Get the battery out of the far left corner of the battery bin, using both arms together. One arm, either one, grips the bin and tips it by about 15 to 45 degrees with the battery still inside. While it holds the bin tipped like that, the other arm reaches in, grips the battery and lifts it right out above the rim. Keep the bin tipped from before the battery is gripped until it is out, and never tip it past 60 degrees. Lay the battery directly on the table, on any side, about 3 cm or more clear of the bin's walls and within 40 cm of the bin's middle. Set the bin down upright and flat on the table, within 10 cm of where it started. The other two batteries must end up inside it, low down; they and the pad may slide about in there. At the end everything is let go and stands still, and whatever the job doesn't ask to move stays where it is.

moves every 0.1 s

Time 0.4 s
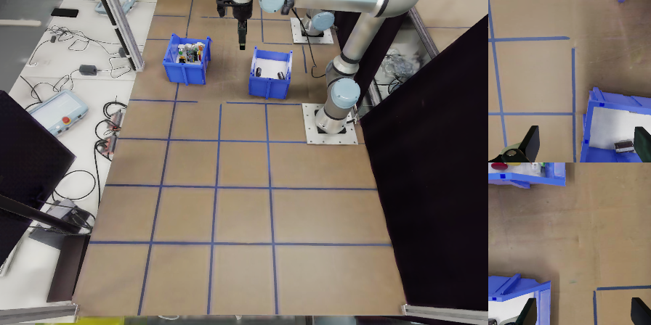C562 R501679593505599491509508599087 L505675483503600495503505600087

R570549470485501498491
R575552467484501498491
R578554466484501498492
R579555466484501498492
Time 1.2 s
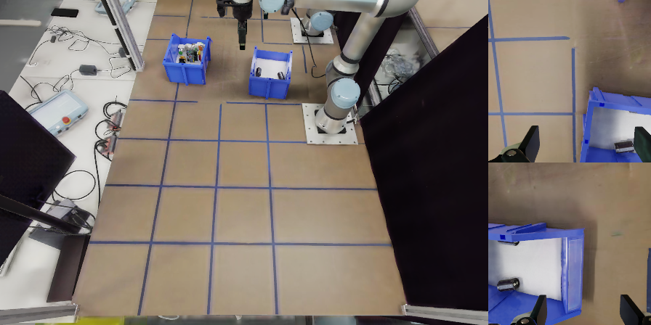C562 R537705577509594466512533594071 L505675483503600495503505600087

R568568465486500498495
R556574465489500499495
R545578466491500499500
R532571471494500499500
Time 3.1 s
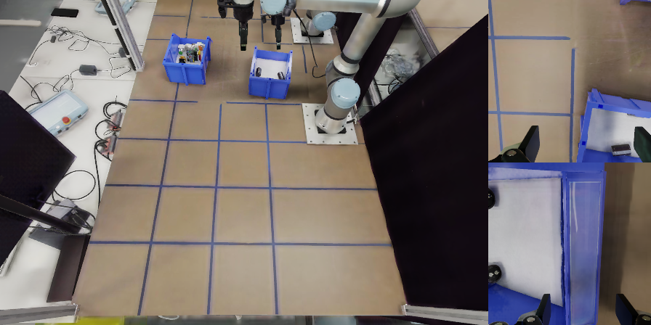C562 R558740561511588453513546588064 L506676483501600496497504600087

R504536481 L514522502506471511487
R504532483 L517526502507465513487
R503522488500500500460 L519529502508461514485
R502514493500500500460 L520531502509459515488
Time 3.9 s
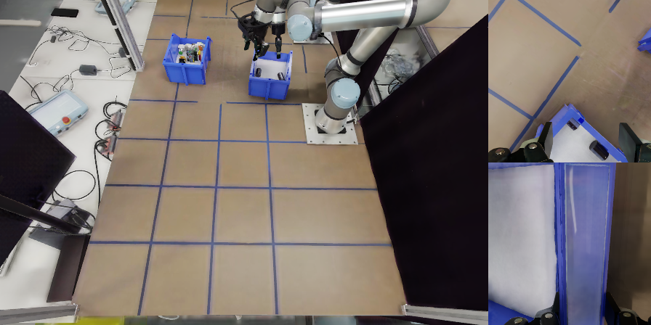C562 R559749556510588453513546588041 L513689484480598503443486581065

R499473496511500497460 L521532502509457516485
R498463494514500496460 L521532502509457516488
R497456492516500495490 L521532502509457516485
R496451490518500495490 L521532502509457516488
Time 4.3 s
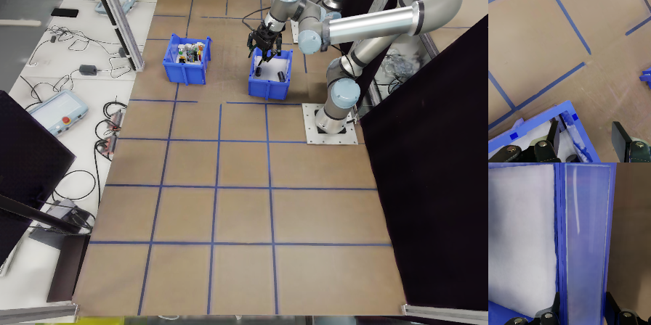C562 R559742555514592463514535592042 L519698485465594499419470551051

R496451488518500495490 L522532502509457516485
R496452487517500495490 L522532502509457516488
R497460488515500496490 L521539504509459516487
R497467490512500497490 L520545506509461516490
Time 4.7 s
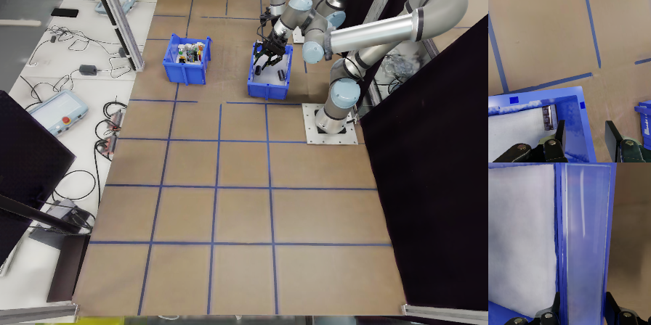C562 R558732552518595475515523596042 L523704485456589492412458521040

R498478493508500498490 L516556510507469515491
R498486496505500499490 L512565513506477513494
R499492498 L508569516504485511500
R499496499 L506572518503491509500
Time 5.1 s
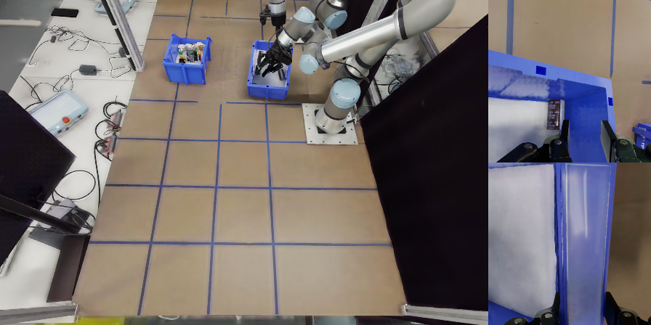C562 R558727551519596481516516597042 L526718488448584485415447497032

R499498500 L504563516502495507500
L503554514501497506500
L503537509501498504500
L502523506
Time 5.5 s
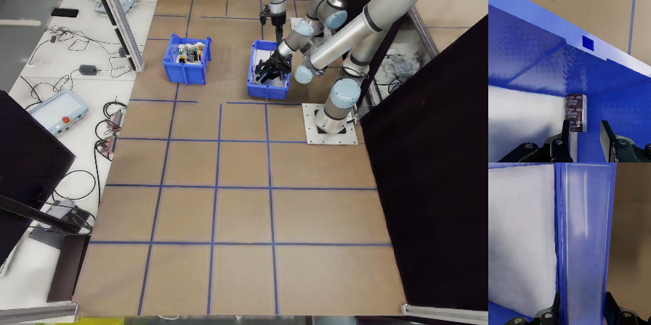C562 R557727551519596482516516598042 L527734492444581484419442492031

L502513503
L501507502
L501503501
hold
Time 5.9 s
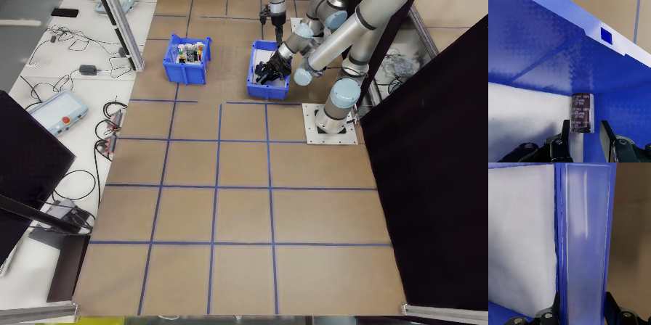C562 R557727551519596482516515598042 L527736493443581484419441492031

hold
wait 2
L495507498
L490513496499500501500
L486519494
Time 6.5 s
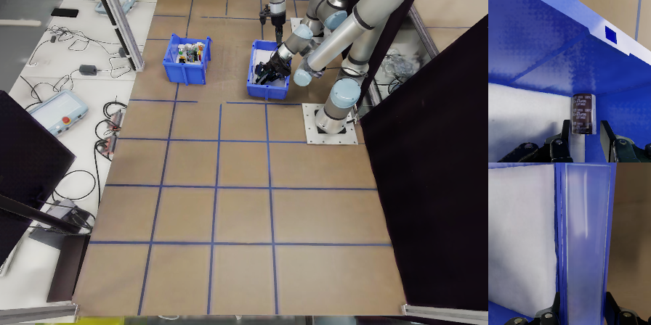C562 R557727551519596482516516598042 L526737492443580484420441492031

L483522493
L484521494
L486519495
L489514496
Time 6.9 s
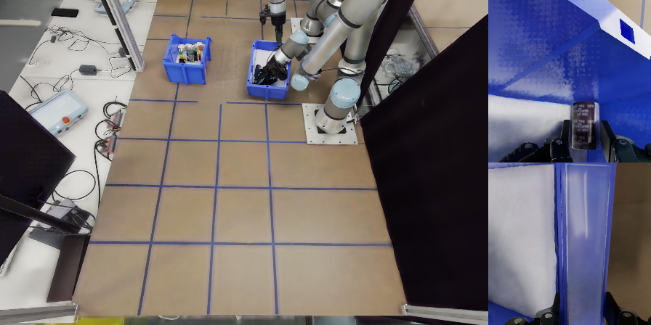C562 R557727551519596481516516598041 L523743491442580483420441492031

L491510498
L494506498
L496503499
L497501499499500500468
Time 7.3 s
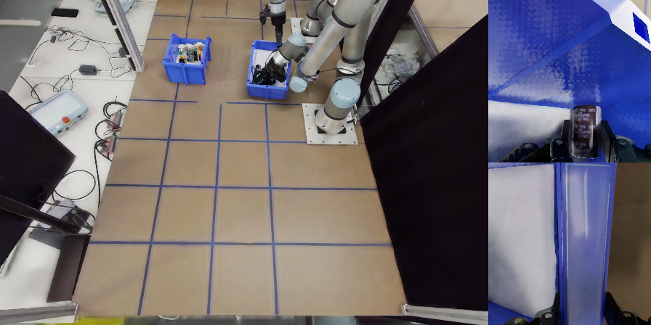C562 R557727551519596481516516597041 L522744491442580483420441492031

L498500500499500500468
L498500500500500500468
hold
L500500500500500500473
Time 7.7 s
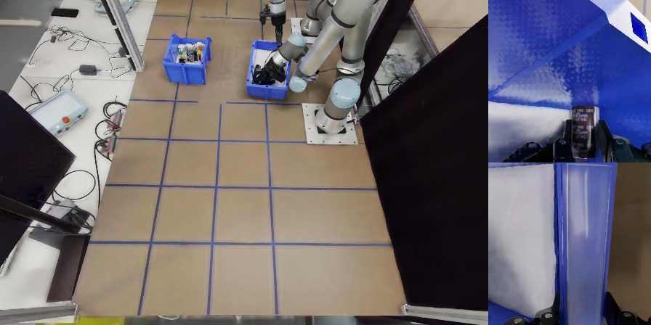C562 R557727551519596481516516597042 L521744490442580483420440492027

L500500500500500500473
L500500500500500500473
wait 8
L505491501
L511481502
L512460496500501498490
L513441489500501497490
L510425481499502495490
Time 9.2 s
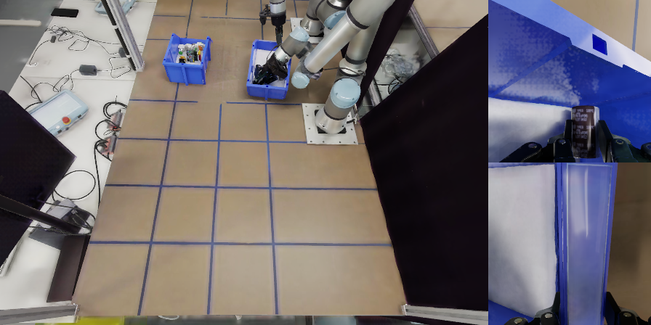C562 R557727551519596482516516598042 L523737490443581483419442493027

L506413474499502494490
L504407470499502494490
L504403468499502493490
L502403463498502492490
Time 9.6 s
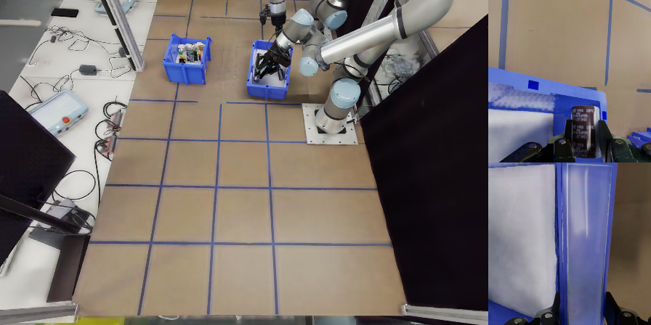C562 R557727551519596482516516598042 L524715483448583483416446495027

L501404460498502492490
L494422445493503489490
L487439432489503486490
R501507502497500501490 L479468420484503484490
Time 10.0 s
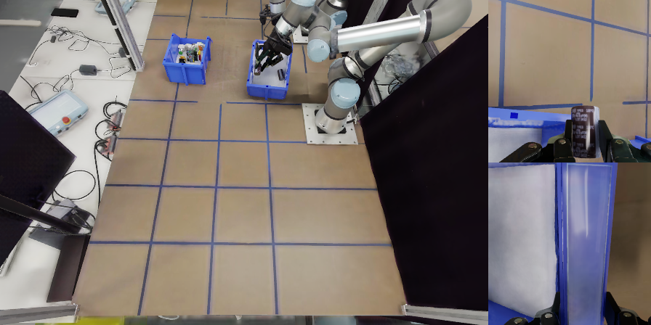C562 R557727551519596482516516598042 L522697473453586481412452498027

R502514505494500502490 L473492413480504482490
R503526509489500503490 L475525424481503483490
R504535512486500504490 L479552437482503484490
R505542513483500505490 L486574459486502488490
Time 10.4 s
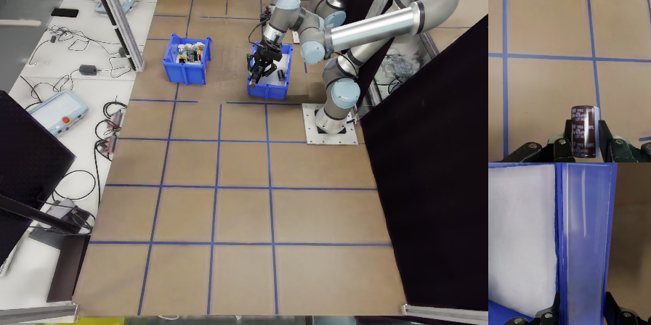C562 R558731552518595476515521596042 L516697454465588469406466507027

R505546513482500505490 L493589476489502490490
R505546511482500505490 L498597490491501493490
R504544509483500505490 L501601497493501494490
R504536507486500504490 L503601502494501495490
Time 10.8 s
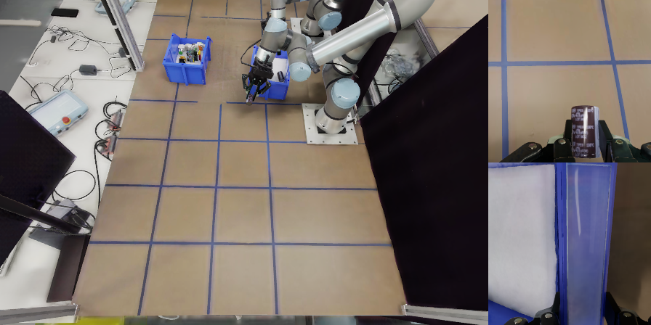C562 R559742555514592462514536592042 L514718449472588461404474512027

R503528505489500503490 L503601504494501495490
R502518503493500502490 L504589504495501496490
R502511502496500501490 L504577504496501497490
R501506501 L504558502497500498490
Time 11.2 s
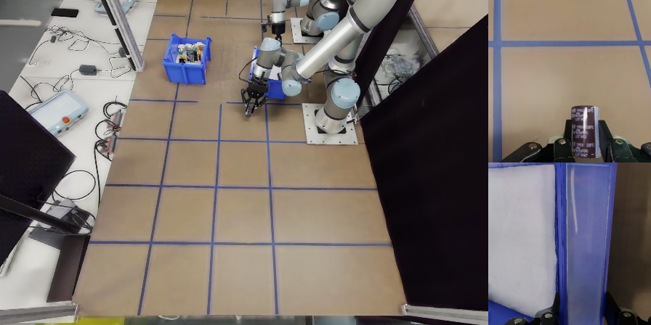C562 R559748556511588455513544589042 L514744450475587457403479514027

R501503500 L503543502
L502528501
L502516501
L501509500
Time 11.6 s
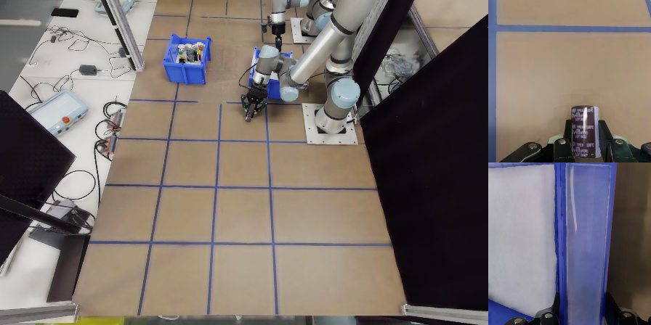C562 R559749556511588454513545589041 L514752450476586456403479514027

L501504500
L501502500
hold
hold
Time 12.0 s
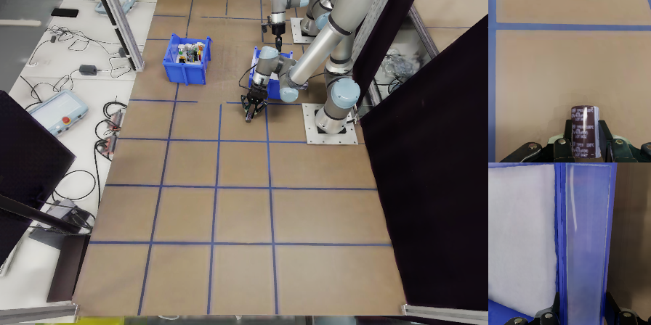C562 R559749556511588454513545589041 L514752450476586456403480514027

R500499500500500500523 L501500500500500500521
R500499500500500500523 L501499500500500500521
R500499501500500500523 L501499500500501500521
R499499501500500500523 L500499501500500500521
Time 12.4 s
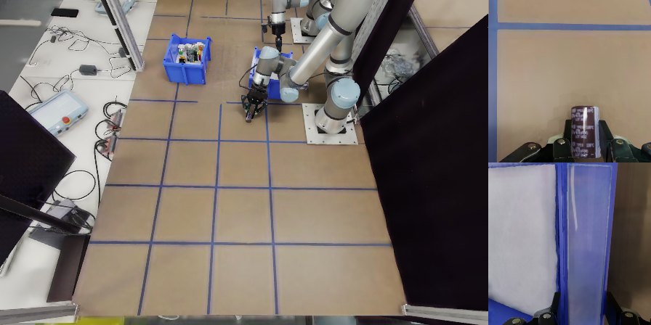C562 R560749556512588454513545588052 L515753450476586456403480514035

R498492504500500500520 L502488505500500500520
R497486508500500500505 L504478509500500500505
R496472514 L505459509
R495461519 L504442509
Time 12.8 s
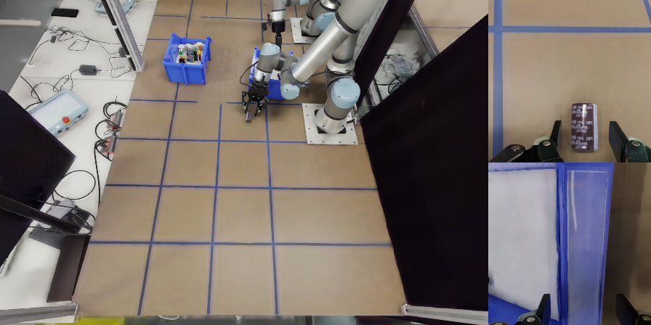C562 R559747557512588454513545588064 L515749451476586456403480514048

R495452520 L503440506
R495446519 L502443504
R497451514 L501459502
R498457510 L501474501
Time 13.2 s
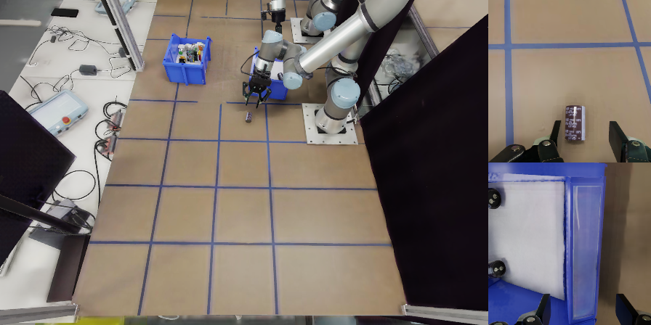C562 R558734562512588454513545588064 L516735453476586456403480514048

R499470506 L500486500
R500481503 L500493500
R500490502 L499496500
R500495501 L499498500
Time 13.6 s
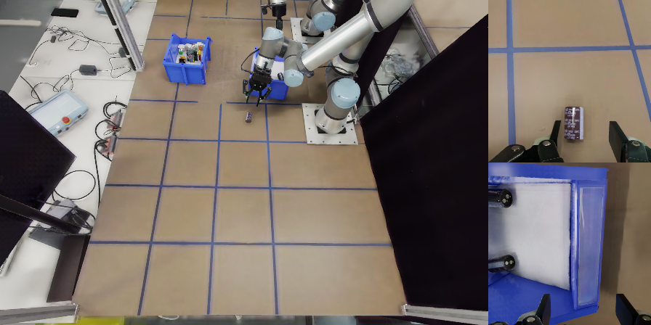C562 R558728563512588454513545588064 L516732453476586456403480514048

R499498501
hold
hold
hold
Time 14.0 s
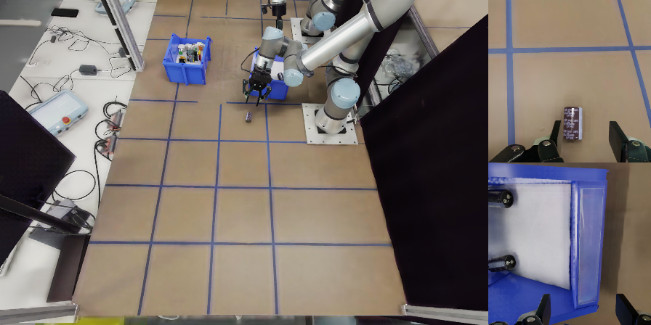C562 R558728563511588454513545588064 L516732453476586456403480514048

hold
hold
hold
hold
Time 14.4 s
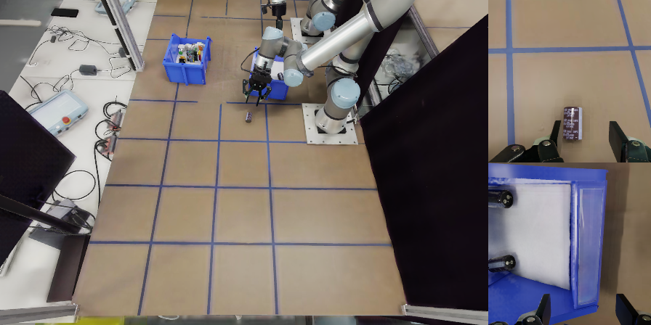C562 R558728564511588454513545588064 L516732453476586456403480514048

hold
hold
hold
hold
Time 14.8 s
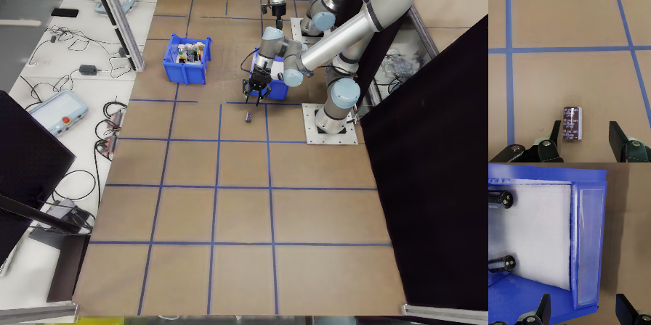C562 R557728564511588454513545588064 L516732453476586456403480514048

hold
hold
hold
hold
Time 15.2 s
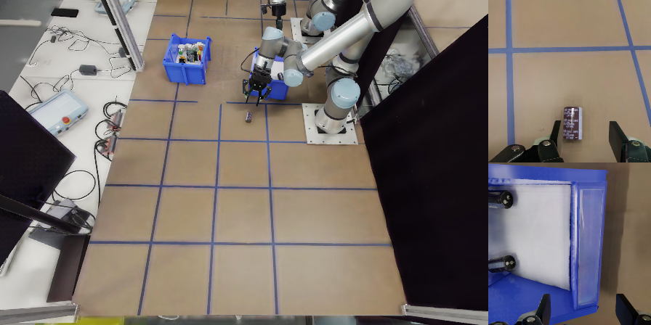C562 R557728564511588454513545588064 L516732453476586456403480514048

done
